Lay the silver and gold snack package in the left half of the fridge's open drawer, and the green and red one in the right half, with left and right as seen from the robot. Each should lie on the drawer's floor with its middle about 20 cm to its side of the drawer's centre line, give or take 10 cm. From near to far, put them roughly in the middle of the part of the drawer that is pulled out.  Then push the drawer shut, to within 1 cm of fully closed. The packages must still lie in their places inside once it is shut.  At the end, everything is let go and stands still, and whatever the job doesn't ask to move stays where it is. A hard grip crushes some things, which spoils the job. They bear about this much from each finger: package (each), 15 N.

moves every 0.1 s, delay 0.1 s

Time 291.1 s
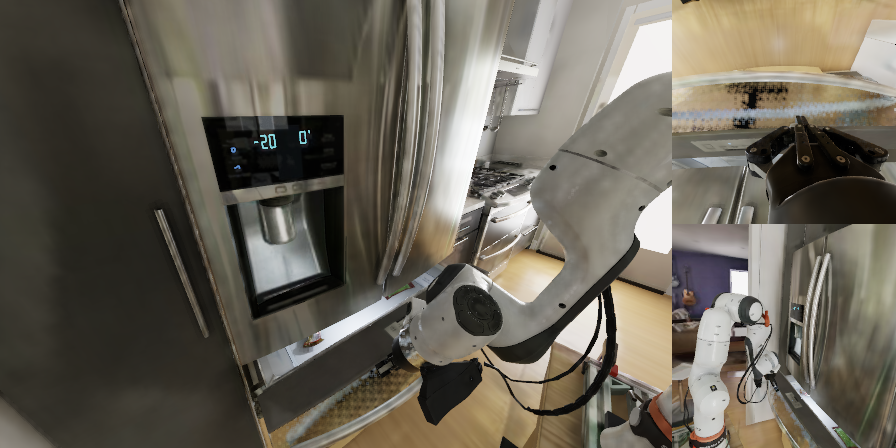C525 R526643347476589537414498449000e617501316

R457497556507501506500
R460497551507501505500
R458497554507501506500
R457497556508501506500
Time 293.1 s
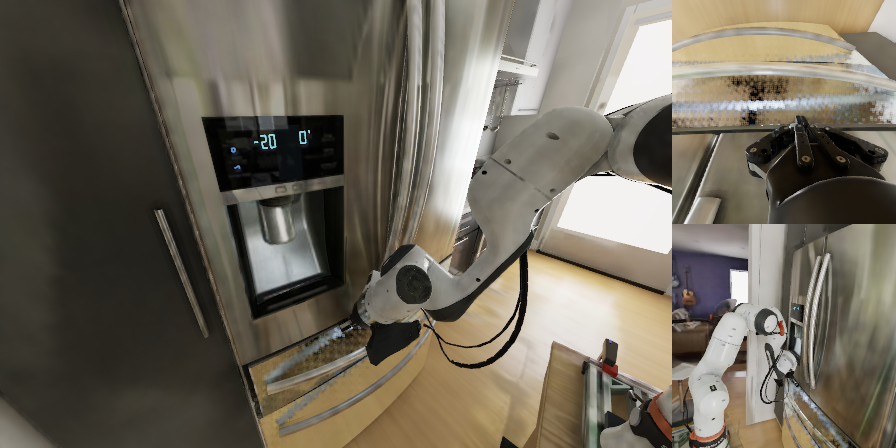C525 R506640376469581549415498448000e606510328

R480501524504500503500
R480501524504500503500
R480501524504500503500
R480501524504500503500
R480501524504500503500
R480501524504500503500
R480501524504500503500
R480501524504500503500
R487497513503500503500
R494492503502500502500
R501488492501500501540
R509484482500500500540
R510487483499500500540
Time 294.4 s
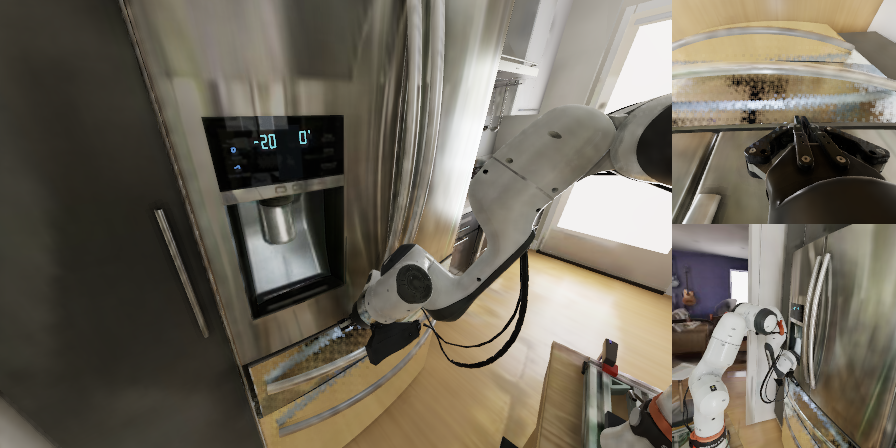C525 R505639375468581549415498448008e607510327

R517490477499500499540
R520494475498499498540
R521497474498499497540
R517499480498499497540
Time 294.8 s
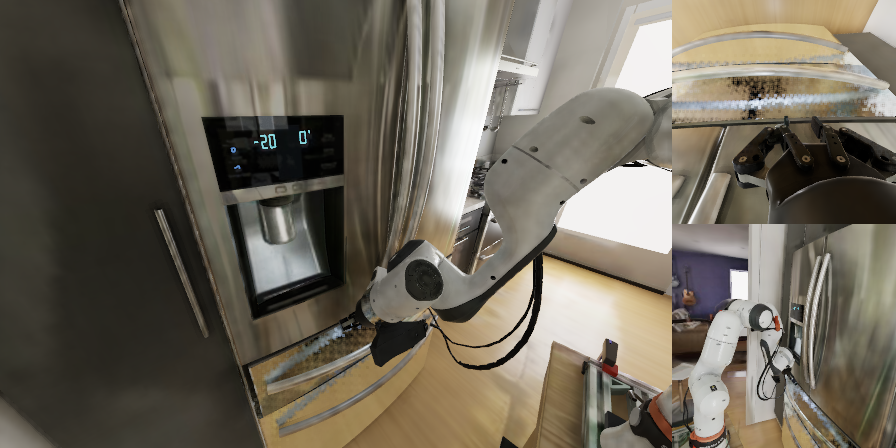C525 R508634369468582548414497448050e611506323

R515500482498499498534
R513501484498500498525
R512501485498500498516
R511501485498499499507
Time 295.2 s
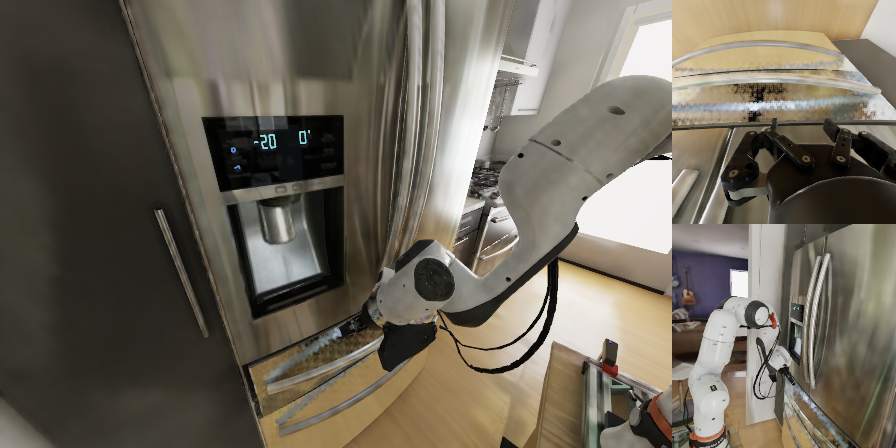C525 R511632366469582547414497449081e613503320

R510501487
R510502487
R509502487498500499500
R508502487
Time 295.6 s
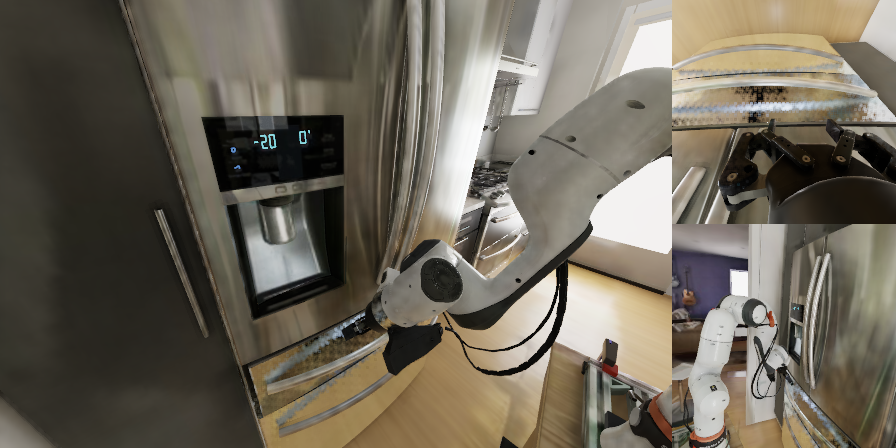C525 R513631364470583547414498448084e615502318

R506503489
R504503492
R504504494
R503505495
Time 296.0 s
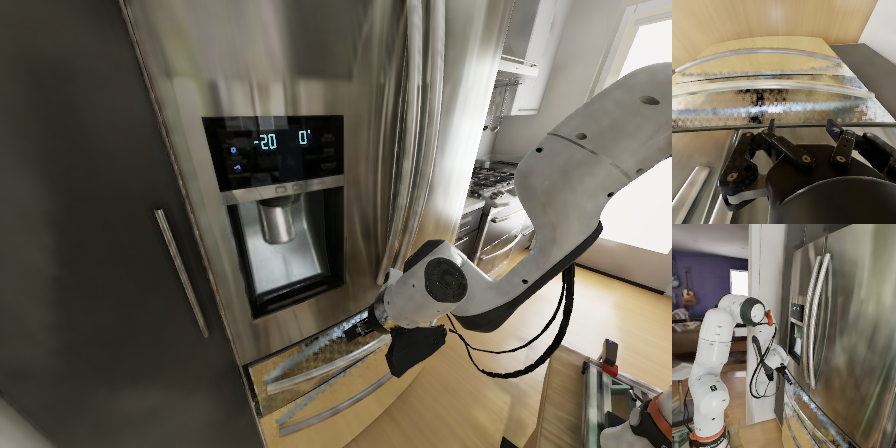C525 R514630362470583547414498449084e616501317

R502505495
R502505495
R502505496
R501504497
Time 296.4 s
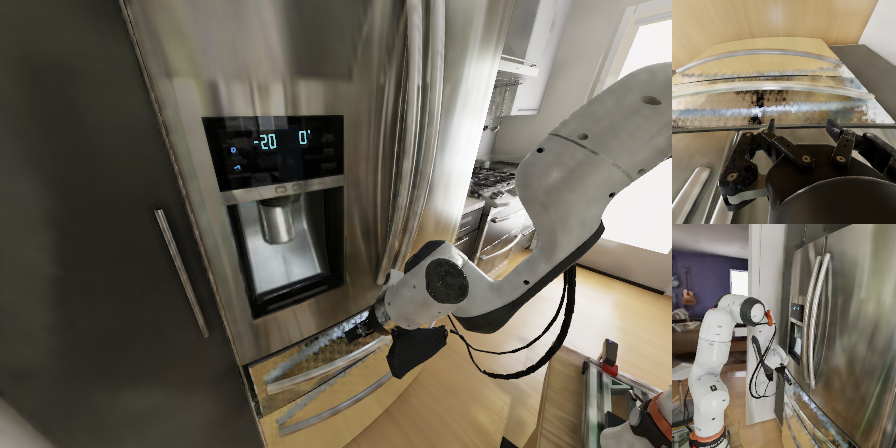C525 R515631361470584546414498449084e616501317

R500502499
hold
hold
hold
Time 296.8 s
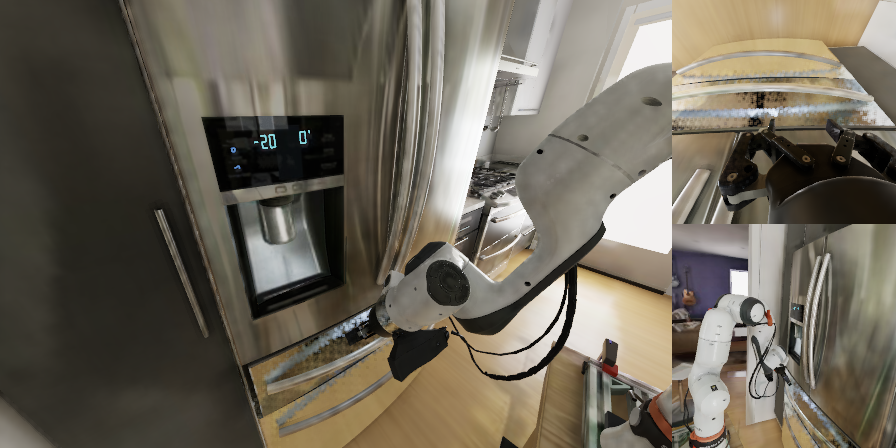C525 R515632361470584546414498448084e616501316

hold
hold
hold
hold
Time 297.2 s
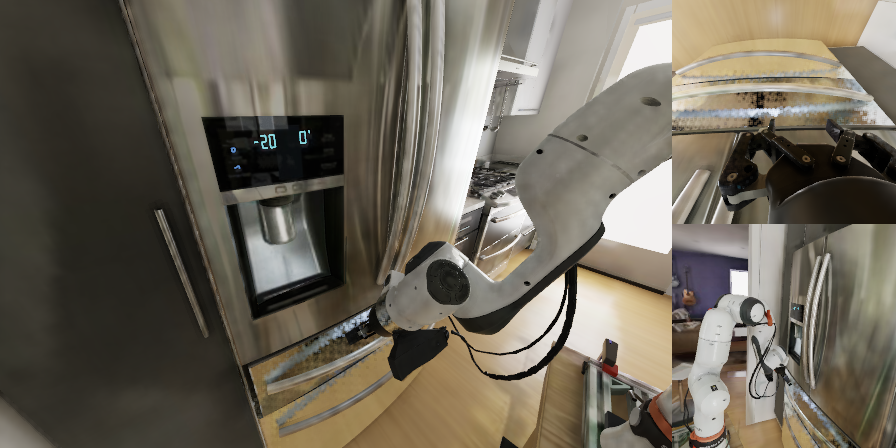C525 R515632361470584546414498448084e616501316

hold
hold
hold
hold
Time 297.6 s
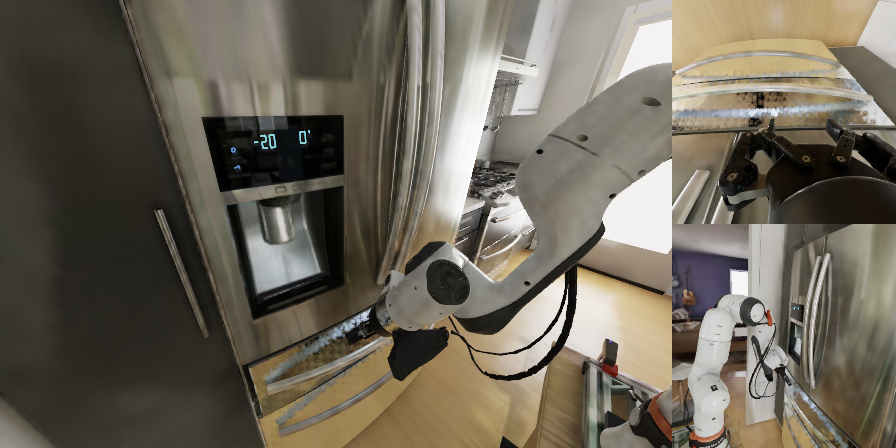C525 R515632361470584546414498448084e616501316

hold
hold
hold
hold
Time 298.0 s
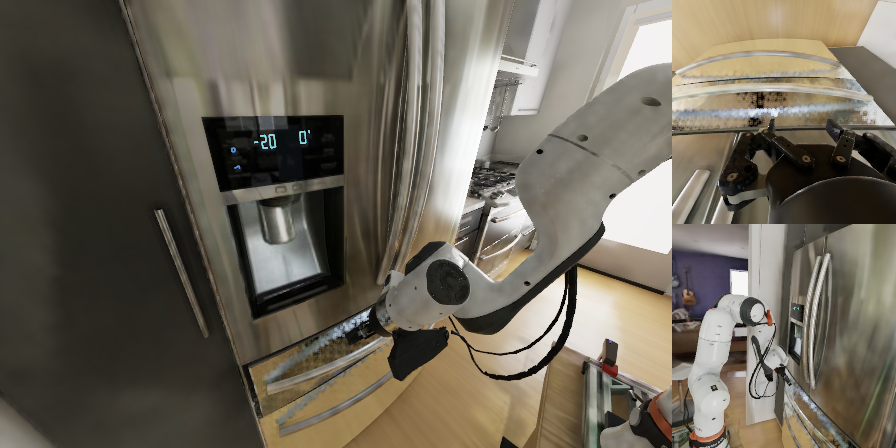C525 R515632361470584546414498448084e616501316

hold
hold
hold
hold
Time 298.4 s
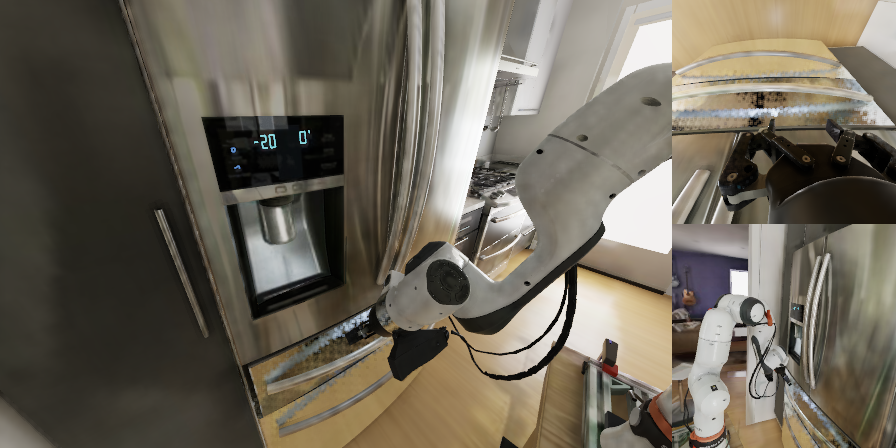C525 R515632361470584546414498448084e616501316

done
